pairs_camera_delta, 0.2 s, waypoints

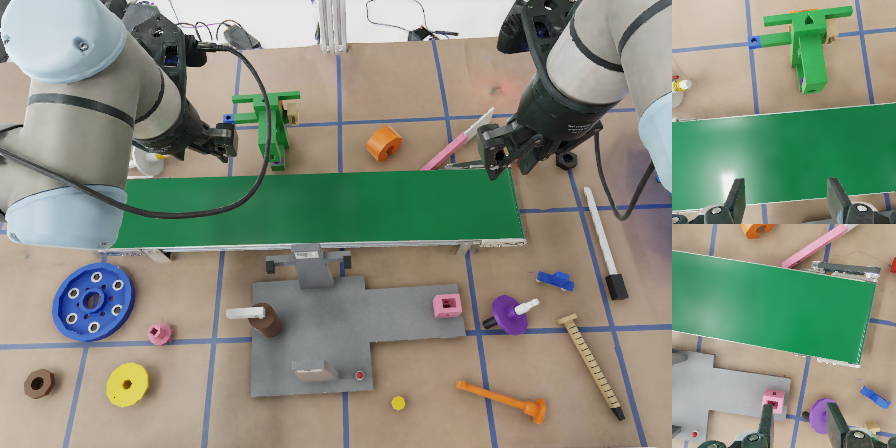R 219 -72 546, -3 37 93, 98 -18 10, 39. L -192 -102 622, 4 13 99, 100 6 -4, 60. Camera 807, -5 -40 -91

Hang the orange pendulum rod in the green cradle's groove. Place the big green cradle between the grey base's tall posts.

R: position x=+22 y=+101 z=+35 rotation rx=-2.9 ry=-11.0 rz=-16.1 grip=-3 | L: position x=+40 y=-19 z=+86 rotation rx=+11.3 ry=-1.1 rz=-4.9 grip=-1
